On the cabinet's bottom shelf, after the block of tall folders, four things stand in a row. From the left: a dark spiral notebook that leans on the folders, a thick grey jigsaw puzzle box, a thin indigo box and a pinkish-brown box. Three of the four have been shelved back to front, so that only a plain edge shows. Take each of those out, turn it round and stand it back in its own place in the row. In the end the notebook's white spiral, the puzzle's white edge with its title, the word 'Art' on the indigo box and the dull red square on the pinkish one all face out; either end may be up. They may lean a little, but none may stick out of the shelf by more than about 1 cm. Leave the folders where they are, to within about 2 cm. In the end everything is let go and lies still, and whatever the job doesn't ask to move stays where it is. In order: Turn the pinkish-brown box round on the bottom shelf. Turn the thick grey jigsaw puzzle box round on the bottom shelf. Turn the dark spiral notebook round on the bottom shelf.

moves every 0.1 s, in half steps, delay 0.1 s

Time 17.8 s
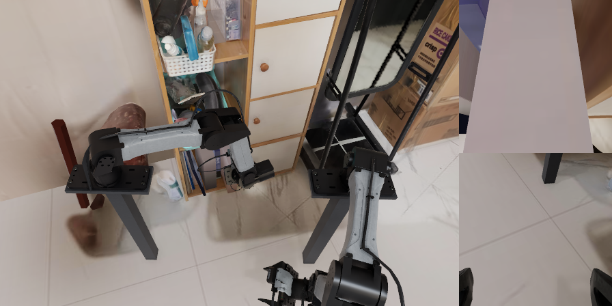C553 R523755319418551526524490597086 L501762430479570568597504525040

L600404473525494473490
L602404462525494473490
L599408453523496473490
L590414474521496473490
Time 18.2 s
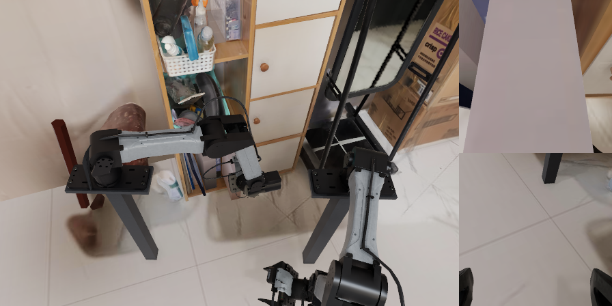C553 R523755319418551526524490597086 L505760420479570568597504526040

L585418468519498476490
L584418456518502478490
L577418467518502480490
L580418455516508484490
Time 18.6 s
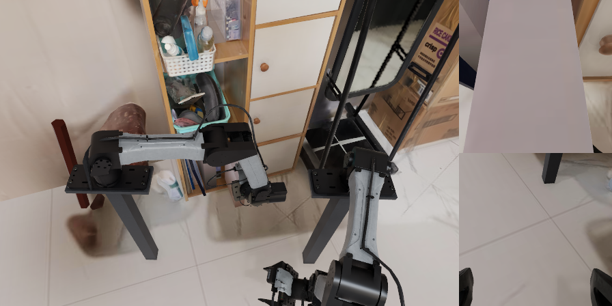C553 R523755319418551526524490597086 L508759411480570568597503526040

L578414443515514490490
L576418457515512488490
L572422462517524486490
L566424464517536486490
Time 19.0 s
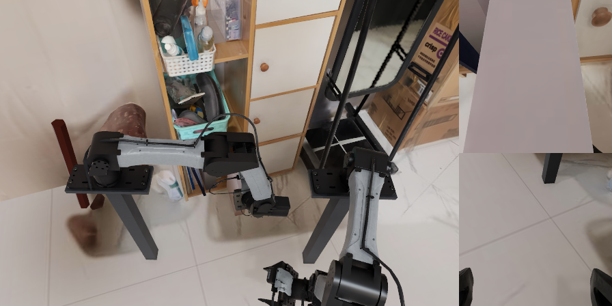C553 R523755319418551526524490597086 L510757401482571568598506520040

L552420460517546492490
L539420453516552502490
L530422446517556506490
L526424443517556506490
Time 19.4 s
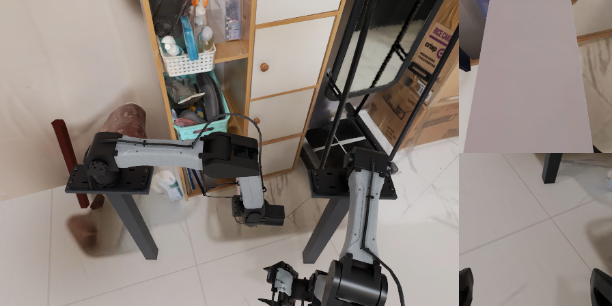C553 R523755319418551526524490597086 L511756393499572569600502499040

L521424439515556504490
L517426438515556504490
L511430434514556502490
L507434433512554503490
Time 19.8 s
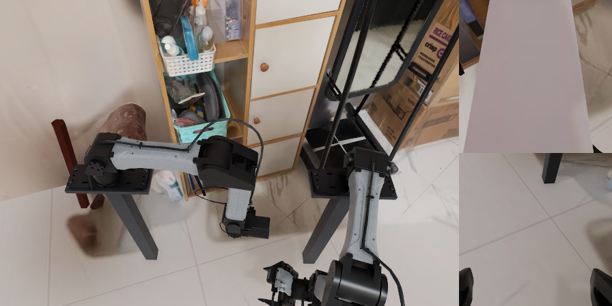C553 R523755319418551526524490597086 L508753382516573566595505471040

L500436432512554503490
L498438430512552501490
L496438426512552499490
L494442424510552499490
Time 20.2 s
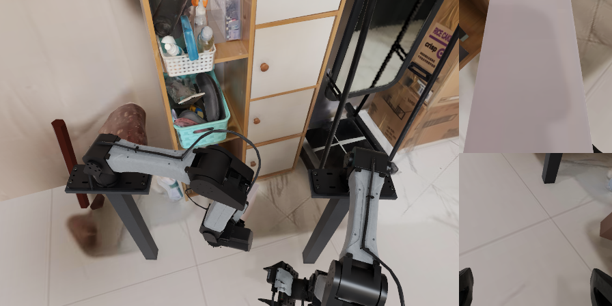C553 R523755319418551526524490597086 L503751372529575560585508448040

L496442424508552497490
L490446427508552497490
L484450427508552497490
L482454426508552497490
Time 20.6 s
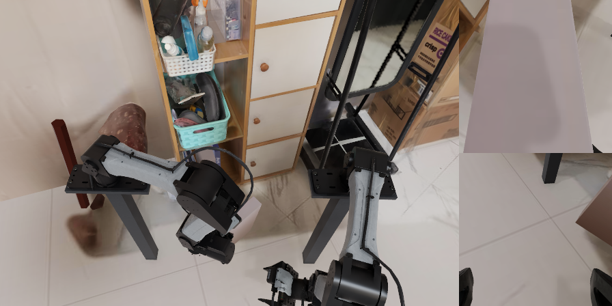C553 R523755319418551526524490597086 L496749359544577546563510423040

L476460430508550499490
L472466433506550499490
L467472441506550501490
L460480450508550503490
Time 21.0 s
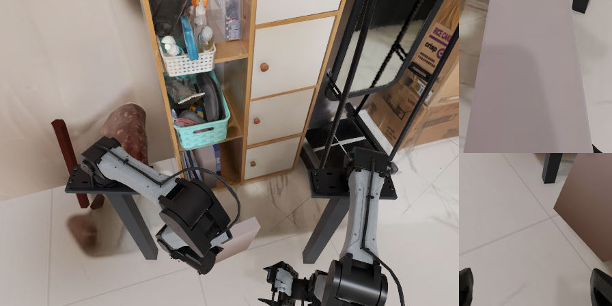C553 R523755319418551526524490597086 L490747347553579531538510408040

L459486456509550505490
L457490460511552507490
L467490459509552505490
L477488458506548503490
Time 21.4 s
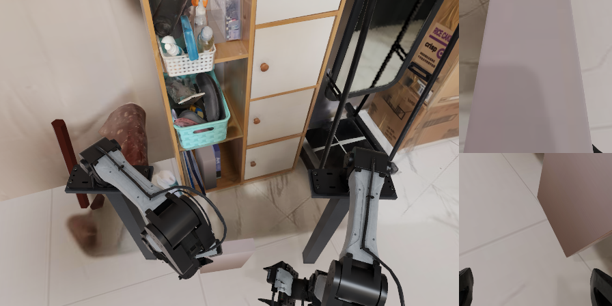C553 R523755319418551526524490597086 L483747338556581515512510401040

L488486467506538501490
L493486471504536502490
L495486474502534500490
L495488476502532500490
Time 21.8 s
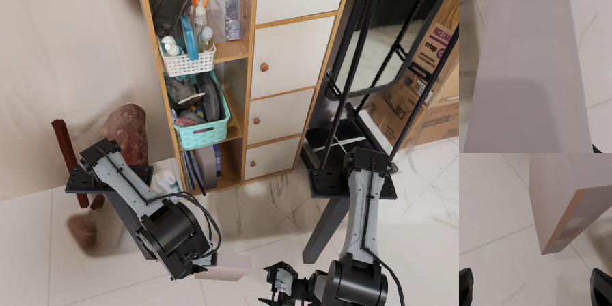C553 R523755319418551526524490597086 L481748332556583503491510401040

L496488484504524500490
L500488486502522500490
L507488487500520498490
L513490487500514498490
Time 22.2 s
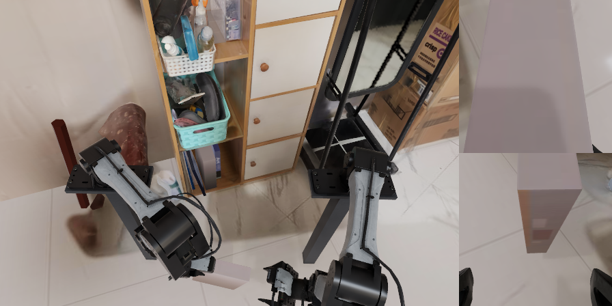C553 R523755319418551526524490597086 L480749329554584496477509403040

L513494489500508498490
L515494486498504496490
L517492486495502494490
L515488488497500492490
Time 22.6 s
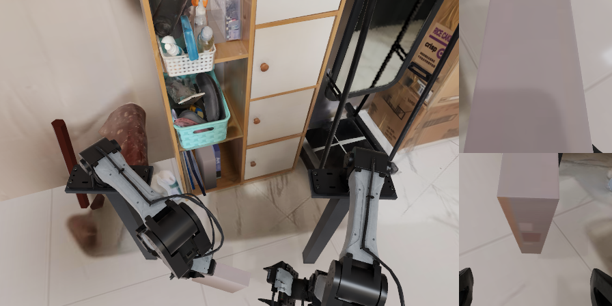C553 R523755319418551526524490597086 L480750328552585493472509404040

L515486490497500492490
L515484490497500492490
L517482490497500492490
L517482490497498492490
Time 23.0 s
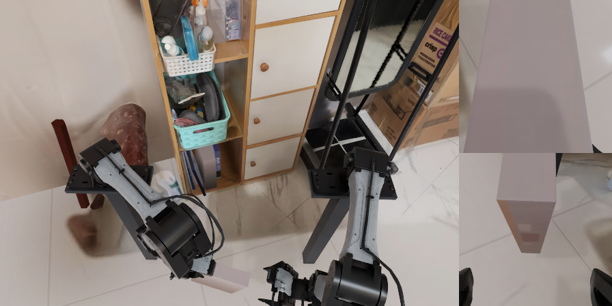C553 R523755319418551526524490597086 L479751328551586493472509404040

L517482490497498492490
L517482488497498492490
L517482488497498492490
L517482490497498492490
L517482488497498492490
L517482488497498492490
L519482488497498492490
R489514523504502504500 L519482488497498492490
R477526545511502505500 L519482488495498492490
R466534556521500504500 L519480488495498491490
R469536566536494498500 L517480488495498492490
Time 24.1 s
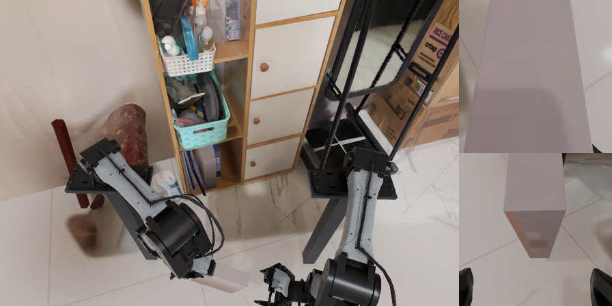C553 R520756319417549525526496596086 L479751328551586493472509405040

R470532552533492492500 L517482490497498492490
R468530534523490489500 L517482490497498492490
R467524528513496492500 L517482488497498492490
R473522529507498493500 L517480488497498492490
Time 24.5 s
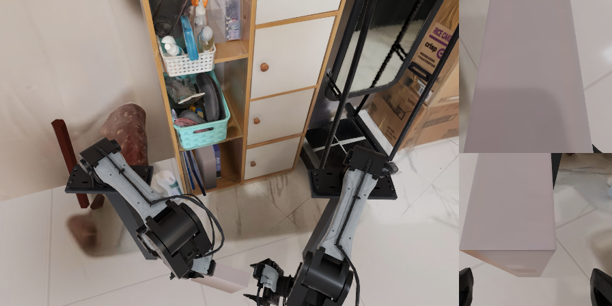C553 R512759323416546528527492596086 L479751328551586493472509405040

R489522527507498491500 L519480488495498491490
R491510507503496494500 L519480488495498491490
R488498485500494496500 L517482490497498492490
R492498485 L517482490497498492490
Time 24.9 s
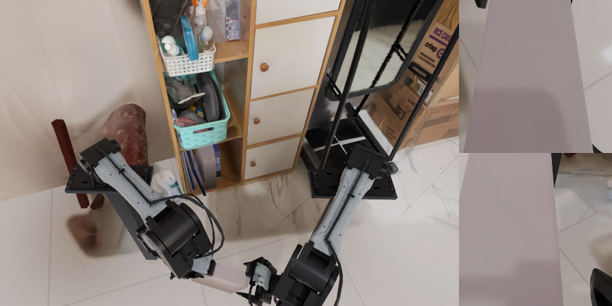C553 R508759324416546528528492596086 L479751328551586493472509405040

R495498489 L517482490497498492490
R495500492 L517482490497498492490
R498502496 L517482490497498492490
R498504496 L517482490497498492490
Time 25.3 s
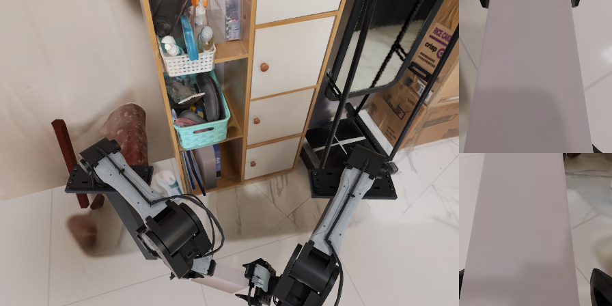C553 R507758323416546528527493596086 L479751328551586493472509405040

R498504496 L517482490497498492490
R500504496 L517482490497498492490
R500504496 L517482490497498492490
R498504496 L515484490497500492490
R498504496 L511486493
R500504496 L507490493
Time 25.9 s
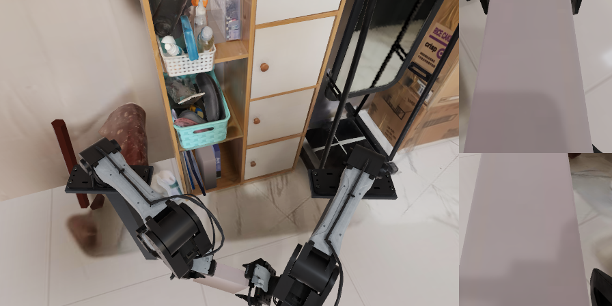C553 R507758323416546527527492596086 L480750328553585493472509404040

R500504496 L504492498
R498504496 L504492498
R498504496 L502494498
R500504496 L502494498
R498504496 L504492498
R498504496 L504492498
R498504496 L504492498
R498504496 L504494498
R500504496 L504492496
R500502496 L504494496
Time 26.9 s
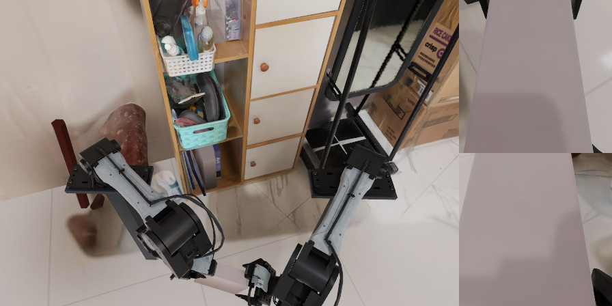C553 R507758323416546527527492596086 L481749327554584492472509404040

L502494498
L502496498
L502496498
L502496498
L502496498
L502496498
L502496498
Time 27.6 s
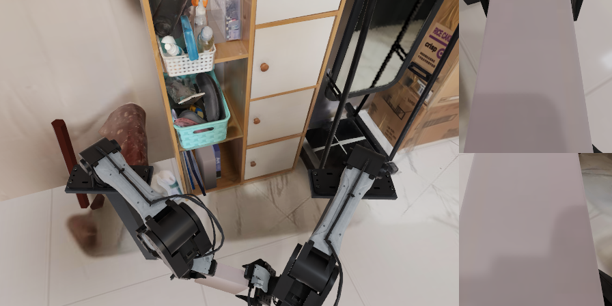C553 R507759323416547527526492596086 L481749327554584492472509404040

L502496498
L502496498
L502496498
hold
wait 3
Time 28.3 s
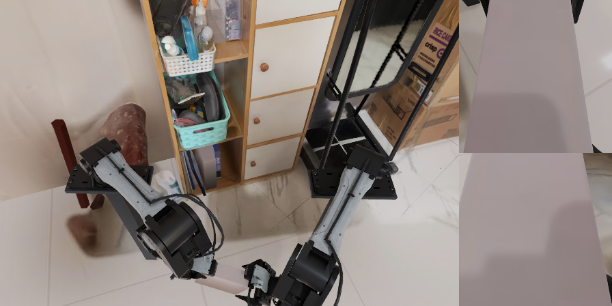C553 R507759322416547526526492596086 L481749327554584492472509404040

hold
hold
R500500500500500500460
R500500500500500500460
R500500500500500500460
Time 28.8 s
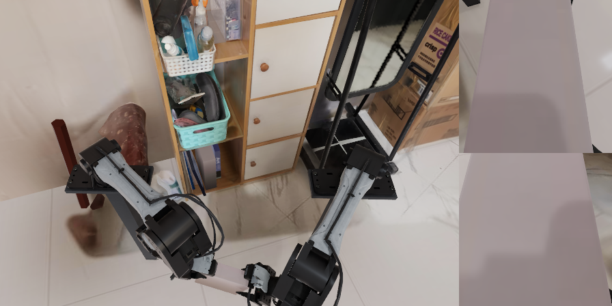C553 R507759322416547526526492596056 L481749327554584492472509404040

R500500500500500500460
R500500500500500500461
R500500500500500500461
R500500500500500500461
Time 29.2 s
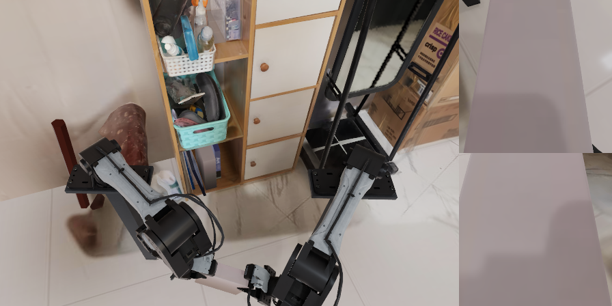C553 R507759322416547526526492596040 L481749327554584492472509404040

R499490506503504506490 L488510501501502506540
R495482513507506511490 L476520505499502512540
R495480513507506511490 L452516517503502512532
R494476517510508515490 L421514531506502513500
